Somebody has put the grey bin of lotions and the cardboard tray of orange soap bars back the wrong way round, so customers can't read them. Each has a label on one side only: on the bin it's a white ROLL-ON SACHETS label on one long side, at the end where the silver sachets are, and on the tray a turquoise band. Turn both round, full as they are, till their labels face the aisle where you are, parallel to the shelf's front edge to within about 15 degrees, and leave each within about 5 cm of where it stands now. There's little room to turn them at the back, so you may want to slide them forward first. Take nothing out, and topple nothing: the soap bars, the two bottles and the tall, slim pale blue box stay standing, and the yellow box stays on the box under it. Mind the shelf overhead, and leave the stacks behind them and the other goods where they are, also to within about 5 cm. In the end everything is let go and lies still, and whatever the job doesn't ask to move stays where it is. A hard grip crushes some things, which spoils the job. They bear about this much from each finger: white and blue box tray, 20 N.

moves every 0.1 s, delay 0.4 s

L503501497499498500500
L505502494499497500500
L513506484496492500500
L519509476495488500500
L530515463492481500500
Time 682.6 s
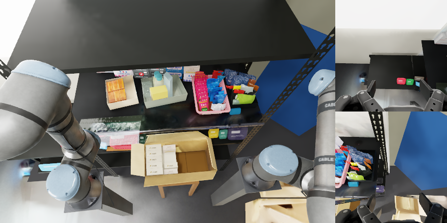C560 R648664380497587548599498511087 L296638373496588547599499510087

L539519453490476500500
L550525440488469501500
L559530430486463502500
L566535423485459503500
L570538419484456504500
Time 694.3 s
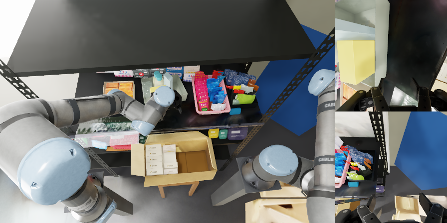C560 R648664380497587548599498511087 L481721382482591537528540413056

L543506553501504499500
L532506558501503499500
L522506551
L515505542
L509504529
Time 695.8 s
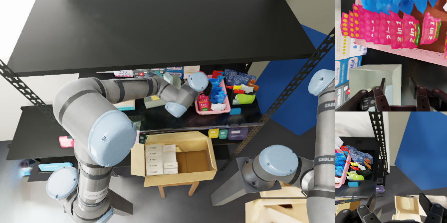C560 R648664380497587548599498511087 L515724405488591541521542412051

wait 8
L498504502500501501500
L496509503
L494520507
L493531511
L494533510
L496532509
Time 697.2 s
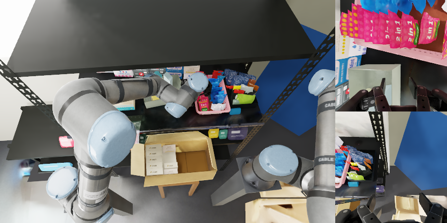C560 R648664380497587548599498511087 L515724404488591541521543412051

L501525501499501500500
L504517494
L505510486495503501500
L505506479493504501500
L503503473490506502500
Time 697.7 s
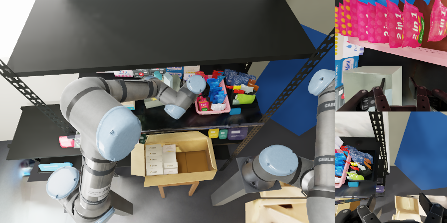C560 R648664380497587548599498511087 L514731407488590541520543412051

L502500469488508502500
L501498463486510501500
L500498459484511501500
L498498457484512500500
L496498456484512500500
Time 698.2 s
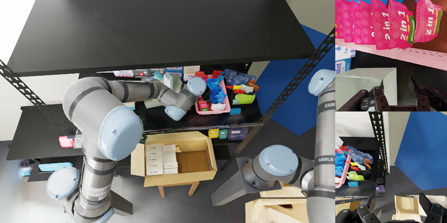C560 R648664380497587548599498511087 L515734403489592537517539410051

L493499456485512499507
L491500456486511499507
L489501457487511499513
L488502458489511499513
L487502460490511499517
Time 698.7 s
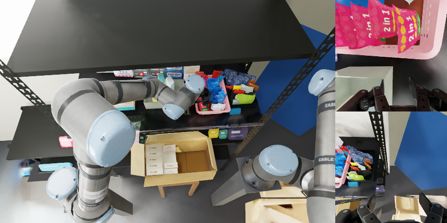C560 R648664380497587548599498511087 L514733392491597524507525403051

L486503460491511499514
L484503461493511499517
L483504462494511499515
L481504463495511499515
L480504464496511500512
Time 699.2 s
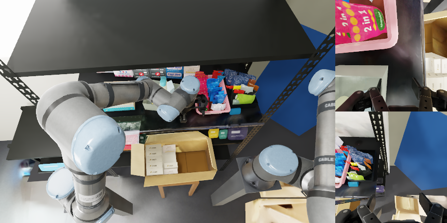C560 R648664380497587548599498511087 L511732380494599513495513401063

L477504465497511500511
L475504465498512501508
L478503470498511501505
L480502475499509501500
L486501483499506500500
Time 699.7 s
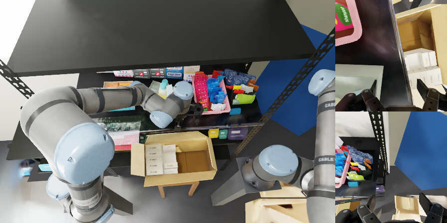C560 R648664380497587548599498511087 L506733369496600507484507402080

L491501489499504500500
L495501493
L497501496
L499501498
L499501498
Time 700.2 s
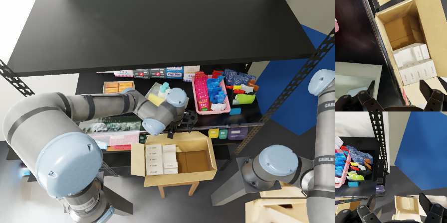C560 R648664380497587548599498511087 L500734361496600507474505404087

hold
hold
hold
hold
hold
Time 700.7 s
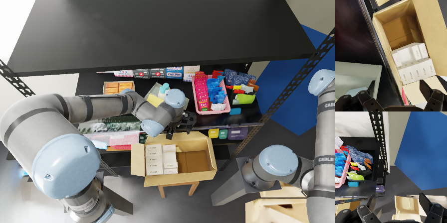C560 R648664380497587548599498511087 L499734360496600506473505404087

hold
L504501503501498500500
L507501505501496500500
L516502513502489499500
L523503520503483499500
L529503530504476498500
L532504537505470498500
L531504545505473499500
L529504550505478499500
L525503553504486500500
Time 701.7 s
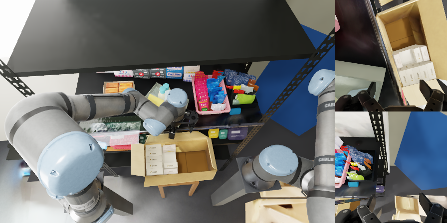C560 R648664380497587548599498511087 L502734362496600507480506402087

L522503554504492501500
L517502547503501501500
L514502540502509502500
L509501527501515502500
L504501517500520503500
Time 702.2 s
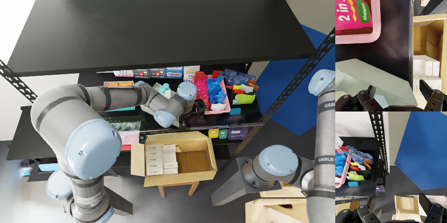C560 R648664380497587548599498511087 L511735374496599510505510401087

L499500507500521503500
L494500499499522503500
L491499494499523503500
L488499490499523502500
L486498488499524502500
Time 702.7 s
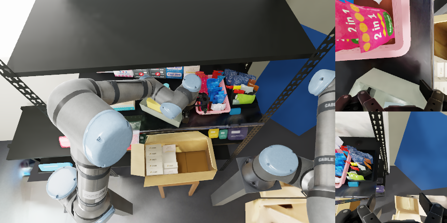C560 R648664380497587548599498511087 L514736385495599512495512401087

L484498487498525502500
L482498486498527502500
L481497485498528502500
L479497485498529502500
L478497485498530502500
